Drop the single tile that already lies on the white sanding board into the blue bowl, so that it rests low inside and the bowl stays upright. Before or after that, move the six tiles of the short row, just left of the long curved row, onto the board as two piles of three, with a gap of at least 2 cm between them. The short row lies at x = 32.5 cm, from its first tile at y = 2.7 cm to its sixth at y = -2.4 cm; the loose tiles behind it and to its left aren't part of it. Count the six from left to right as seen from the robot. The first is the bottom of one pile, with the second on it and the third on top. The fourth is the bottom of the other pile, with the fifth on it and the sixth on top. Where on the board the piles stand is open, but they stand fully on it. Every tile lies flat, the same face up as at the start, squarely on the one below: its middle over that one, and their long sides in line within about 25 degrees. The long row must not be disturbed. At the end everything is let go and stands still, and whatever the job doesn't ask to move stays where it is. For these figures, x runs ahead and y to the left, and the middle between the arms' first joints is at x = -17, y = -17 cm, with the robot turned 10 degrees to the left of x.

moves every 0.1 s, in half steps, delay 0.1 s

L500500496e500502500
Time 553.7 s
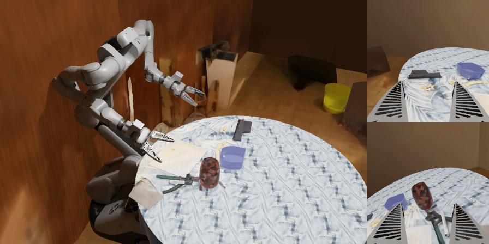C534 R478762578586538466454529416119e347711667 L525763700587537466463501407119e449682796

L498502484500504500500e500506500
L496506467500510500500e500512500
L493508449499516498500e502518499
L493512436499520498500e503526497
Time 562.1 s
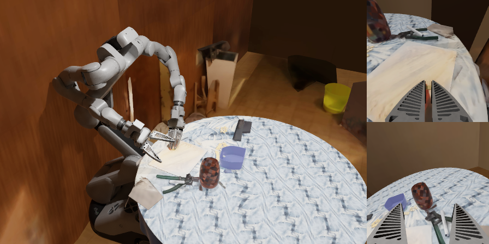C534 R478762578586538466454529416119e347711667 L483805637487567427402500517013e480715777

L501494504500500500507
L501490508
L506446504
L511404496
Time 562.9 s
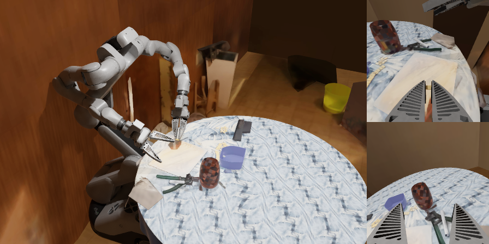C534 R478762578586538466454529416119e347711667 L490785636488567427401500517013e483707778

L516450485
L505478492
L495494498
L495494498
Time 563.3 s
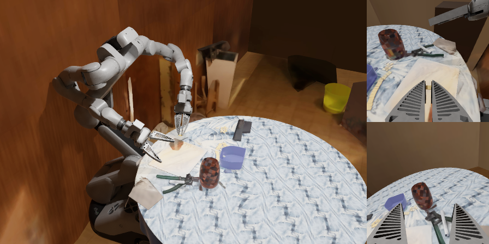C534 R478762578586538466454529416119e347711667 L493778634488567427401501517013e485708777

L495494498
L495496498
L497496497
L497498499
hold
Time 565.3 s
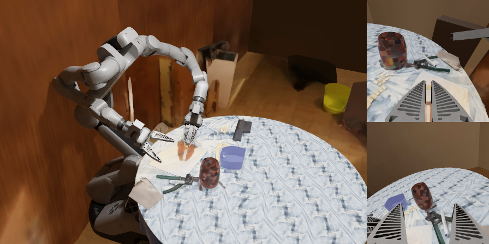C534 R478762578586538466454529416119e347711667 L503781611473558423404480518013e506706756

L595502464506496493500e552438435
L605502473509494490500e547430437
L618500485509494486500e539426440
L629494496511492483500e531424447
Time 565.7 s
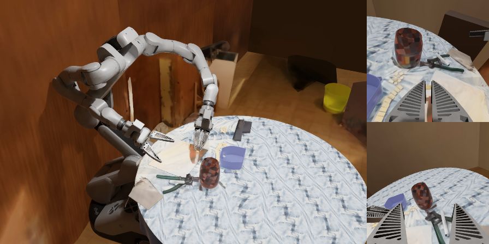C534 R478762578586538466454529416119e347711667 L519786607476564427403480514013e516694743

L635486506510490481500e524422452
L637480512509490479500e516426458
L637472516507490480500e512432463
L623470519508490482500e506440470
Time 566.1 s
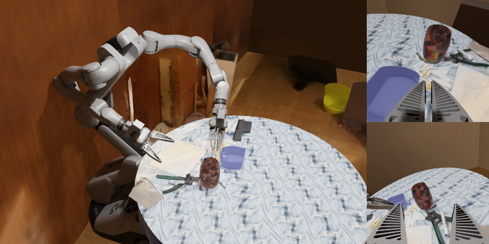C534 R478762578586538466454529416119e347711667 L543787610488572432401490507013e521681734

L604470520506492483500e504450477
L579472515504494488500e501462485
L552478508503496490500e500476489
L523488504e500488496
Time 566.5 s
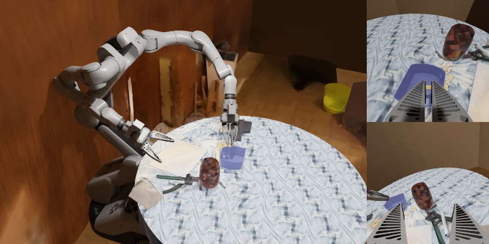C534 R478762578586538466454529416119e347711667 L561782614498575434400499502013e521672730

L509496501
hold
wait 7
L500512496
L503522490
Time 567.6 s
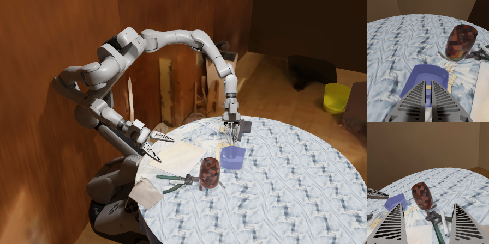C534 R478762578586538466454529416119e347711667 L563781614500576435400500501013e521671730

L500532489
L498532490
L497528493
L500528494
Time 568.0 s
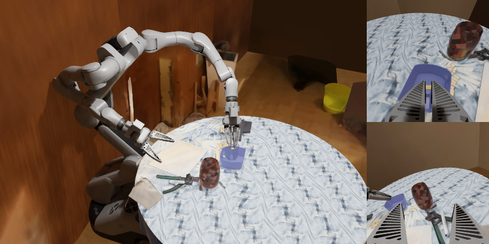C534 R478762578586538466454529416119e347711667 L563786612500575434400500501013e522674726

L500532496
L499534496
L499536496
L499536496
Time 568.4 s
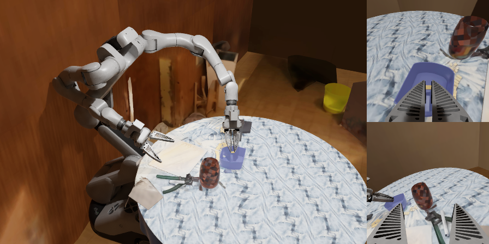C534 R478762578586538466454529416119e347711667 L564791610500575434400500501013e522677723

L497526499
L496514501500502500514
L498506501500502500510
L499506503500500500504
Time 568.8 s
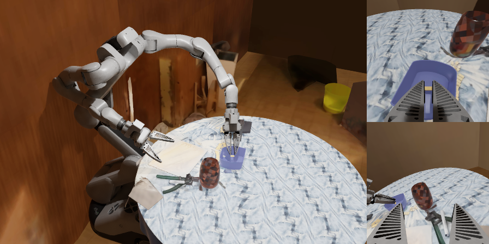C534 R478762578586538466454529416119e347711667 L564794609500575434400500501020e522680722

L499504503
L497504503
hold
L499470503
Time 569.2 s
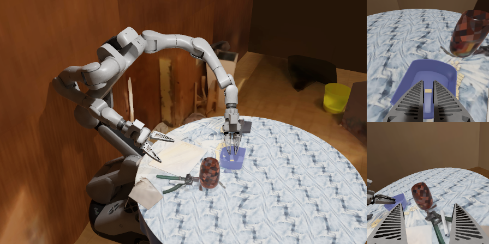C534 R478762578586538466454529416119e347711667 L564795610500575434400500501023e522680722

L498438505
L502418506
L503418507
L499418515
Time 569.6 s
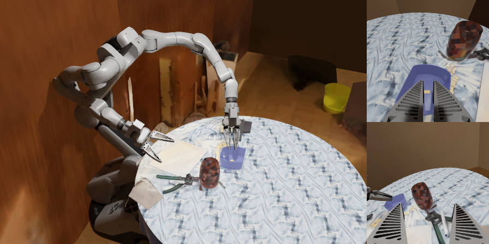C534 R478762578586538466454529416119e347711667 L563784611499575434400500501023e522673727

L496418523
L496418527
L494418528
L498448516
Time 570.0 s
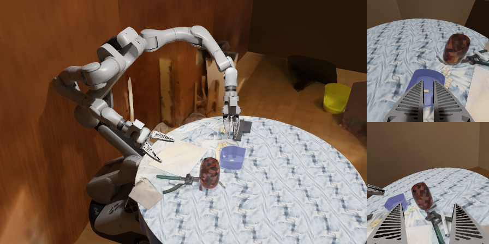C534 R478762578586538466454529416119e347711667 L561769616499575434400500501023e520665734

L501478504
L498494501
L496496500
L496496500
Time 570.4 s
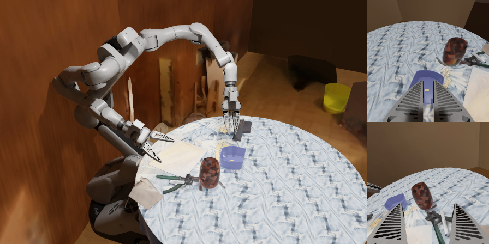C534 R478762578586538466454529416119e347711667 L561765617500575434400501501023e519662736

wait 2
L502502499e500500496
L507510502498502501500e502506493
L513524506494506502500e505516492
L520538514494508502500e506524489
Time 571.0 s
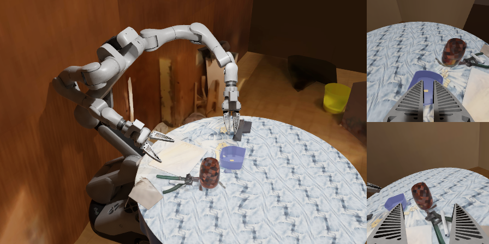C534 R478762578586538466454529416119e347711667 L561765617499575433400500501023e519662736

L520550524494510500500e508532488
L516560537493514498500e506536489
L509568552495518498500e508540486
L499572565497522497500e506542487
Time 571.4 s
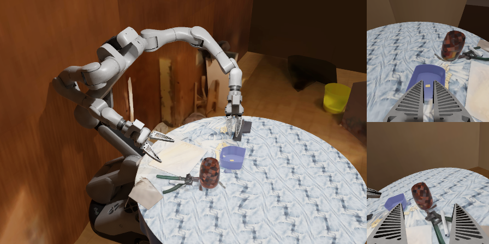C534 R478762578586538466454529416119e347711667 L565774622493571430400499509023e520668734

L489574577500526496500e506542487
L478576588505528496500e504542488
L471572592507528497500e502540489
L467568592507528497500e501536491
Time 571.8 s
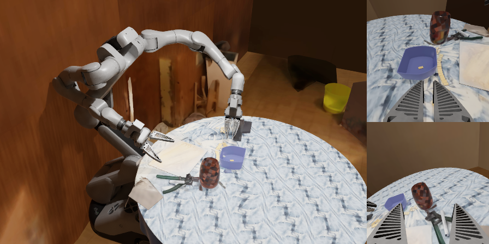C534 R478762578586538466454529416119e347711667 L562789639480572433404501529023e521676732

L466558586507526497500e501532491
L471544569507520497500e500522496
L482526543504512499500e499514498
L492512518e499508498
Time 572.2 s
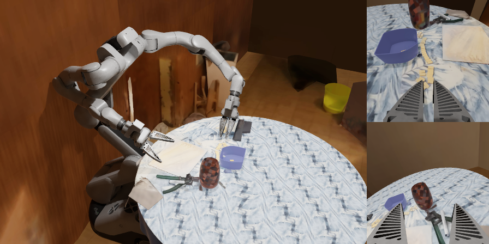C534 R478762578586538466454529416119e347711667 L556799654472575440410500543023e521681731

L497508508
L497506503
L497506503
L497504503
L497504503
L499504503
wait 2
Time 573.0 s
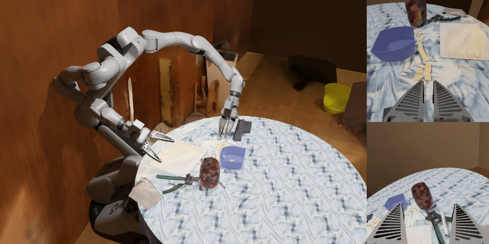C534 R478762578586538466454529416119e347711667 L555800656471575441411500545023e521682731

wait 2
L495504493
L492506486
L490508485503502501500
L491508486
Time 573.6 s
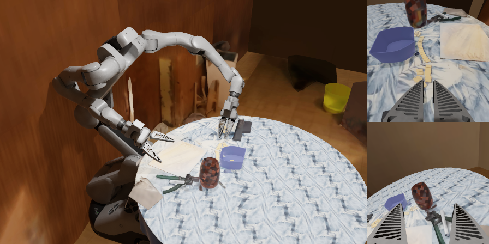C534 R478762578586538466454529416119e347711667 L555801655471575441411501545023e521682730

L494506490
L495506491
L494508490
L495508491
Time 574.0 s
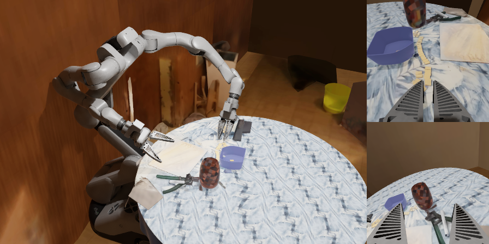C534 R478762578586538466454529416119e347711667 L553802652470575442411500545023e521683728

L495508491
L495506493
L493506494
L496504495
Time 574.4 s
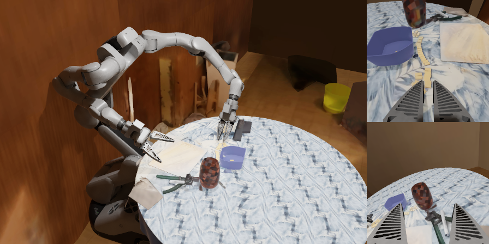C534 R478762578586538466454529416119e347711667 L552803650470575442411500545023e522683727

L496506495
L496508495
L497510497
L499510496
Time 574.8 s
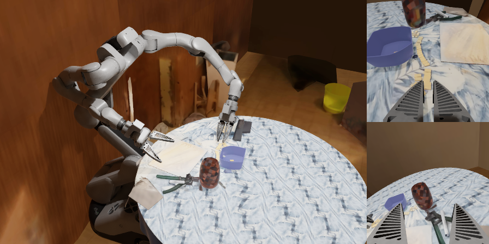C534 R478762578586538466454529416119e347711667 L551804649470575442411500546023e522684727

L501508497
L501508497
L504506499
L503504497
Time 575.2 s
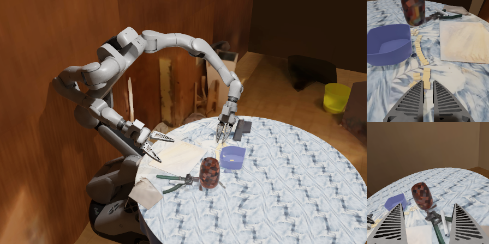C534 R478762578586538466454529416119e347711667 L551806649470576442411499546023e522685726

L501502497
L501502497
hold
hold
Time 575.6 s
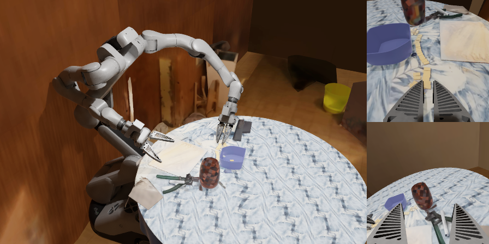C534 R478762578586538466454529416119e347711667 L551806649470576442411499546022e522685726

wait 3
L500500500
hold
L500500500500500500495
L500500500500500500495
L500500500500500500494
L500500500500500500494
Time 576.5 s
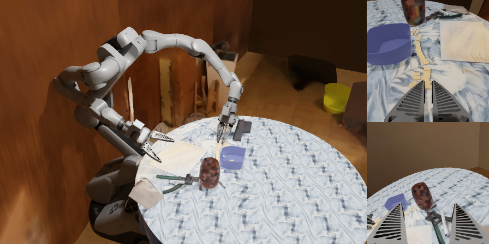C534 R478762578586538466454529416119e347711667 L551806649470576442411499546016e521685726

L500500500500500500494
L500500500500500500495
L500500500500500500495
L500500500500500500495
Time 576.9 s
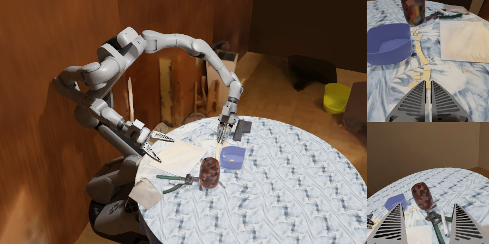C534 R478762578586538466454529416119e347711667 L551806649470576442411499546011e521686726

L503496503500500500507
L505492507
L508488510
L511484511
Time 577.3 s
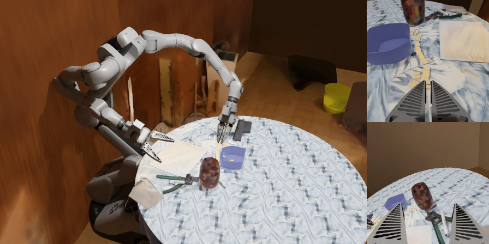C534 R478762578586538466454529416119e347711667 L551806650469576442411499546011e521685726

L504474505
L497464497
L501474497
L504488500
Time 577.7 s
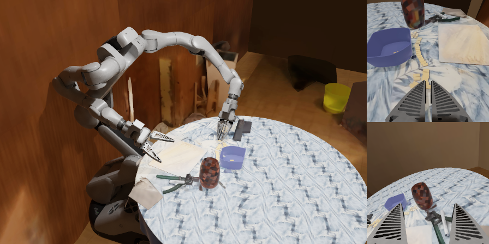C534 R478762578586538466454529416119e347711667 L551801651469575442411499546011e521682729

L503498501
hold
L495502491e500496500
L474504467e501490497
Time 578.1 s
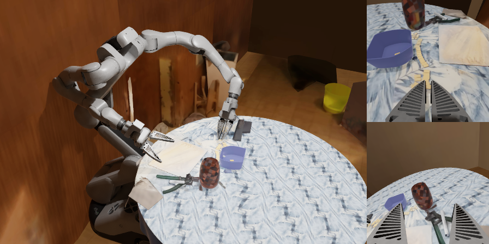C534 R478762578586538466454529416119e347711667 L551800651469575442411499546011e521681729

L444504438498500501500e500484496
L416504421e502478493
L398502419e502474493
L391500428e500474494
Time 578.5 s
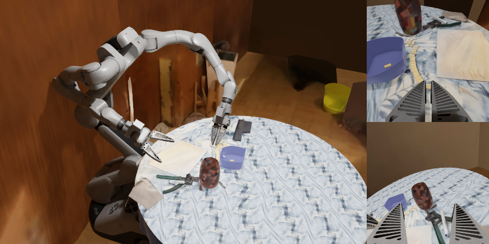C534 R478762578586538466454529416119e347711667 L539802638470575441411500545011e522677729

L394500446500504500500e500476494
L411498463502504499500e500480494
L443496479e499486496
L476498492e499494498
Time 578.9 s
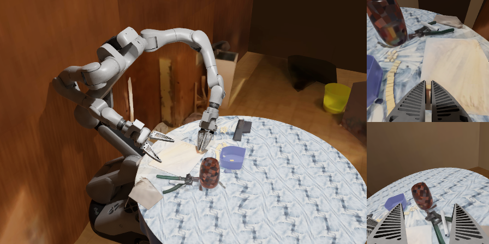C534 R478762578586538466454529416119e347711667 L520802628469575442411500546011e522673728

L496500500
hold
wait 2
L498506494
L494510490
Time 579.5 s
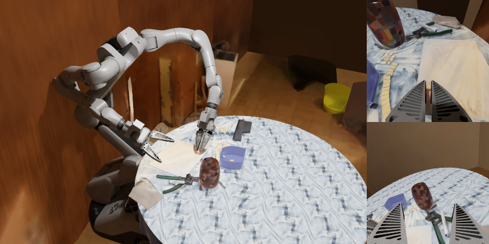C534 R478762578586538466454529416119e347711667 L518802627469575442412500547011e522673727

L492514486
L496508489
L497506493
L500506494
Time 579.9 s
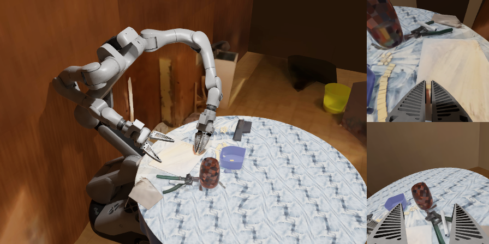C534 R478762578586538466454529416119e347711667 L517804625469576442412500547011e522674725

L500506496
L501504497
L500500496498500501514
L500498496498500501512
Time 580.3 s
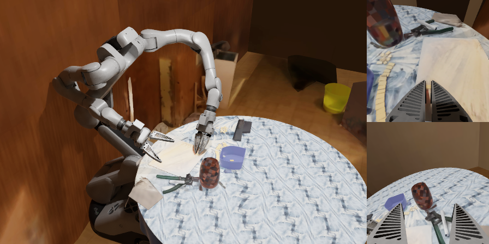C534 R478762578586538466454529416119e347711667 L517805625469576442412500547014e522675725

L501498497500500500506
hold
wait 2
L500494500
L501488502
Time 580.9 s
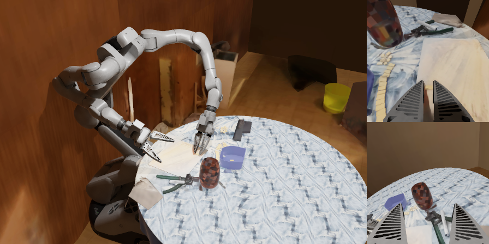C534 R478762578586538466454529416119e347711667 L517805625469576442412500547022e522674725

L507474512
L514464527
L512476519
L505492507
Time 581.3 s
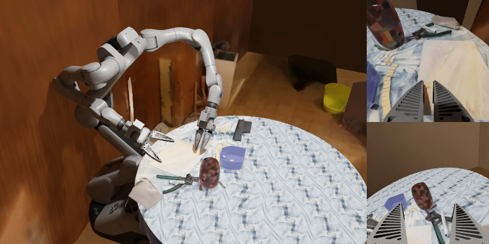C534 R478762578586538466454529416119e347711667 L518800627469575442412500547022e522671728

L500502504
L500502504
L500502504
L500502504
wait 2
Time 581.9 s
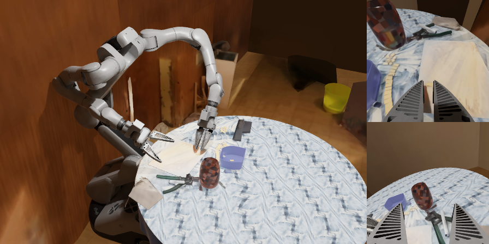C534 R478762578586538466454529416119e347711667 L519800628469575442412500547022e521671729

L508502503e500504500
L531504508498498501500e502512499
L561506515e502522495
L582508524e503530492
L595510534498500501500e503538490
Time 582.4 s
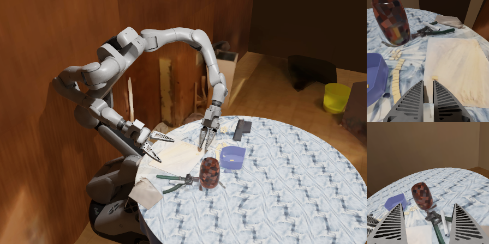C534 R478762578586538466454529416119e347711667 L525800630469575442411499546022e521672729

L595514552e502542489
L586516561e500540489
L573510558501500497500e499534492
L555506548e500526494
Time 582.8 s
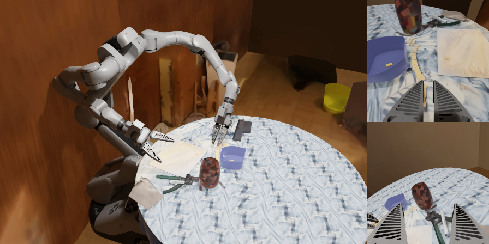C534 R478762578586538466454529416119e347711667 L544802641469575442412499547022e522679727

L531504531e500520496
L512502510e499512496
hold
L500498494
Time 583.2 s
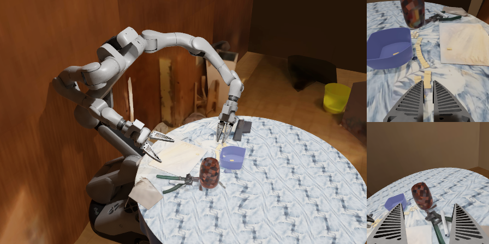C534 R478762578586538466454529416119e347711667 L551803648469576442412500547022e522683726

L500498494
L500498494
L501498497
hold
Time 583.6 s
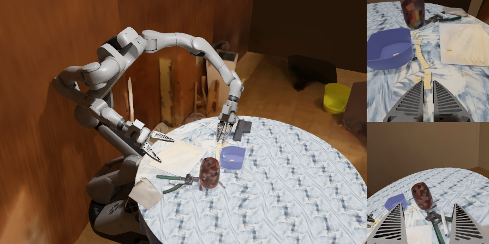C534 R478762578586538466454529416119e347711667 L551803648469575442412500547022e522683726

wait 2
L499502498
L499506498
L497508499
L497510499
L497510499
L499508498
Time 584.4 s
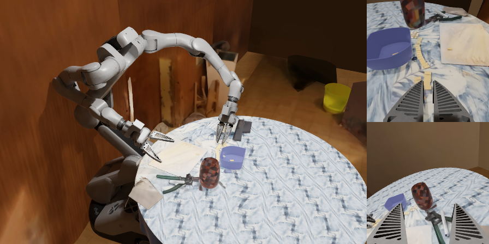C534 R478762578586538466454529416119e347711667 L551804647469575442411500547022e522684726

L499508498
L500506500
L500506500
L500504500
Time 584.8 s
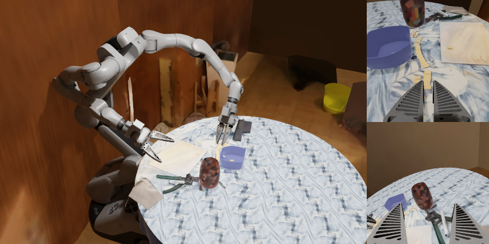C534 R478762578586538466454529416119e347711667 L551806647469575442411500547022e522685725

hold
hold
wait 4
L500502500500500500495
L500502500500500500495
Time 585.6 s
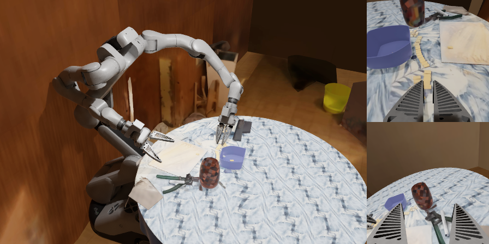C534 R478762578586538466454529416119e347711667 L551806647469575442412500547021e522686725

L500500500500500500494
L500500500500500500494
L500500500500500500494
L500500500500500500495
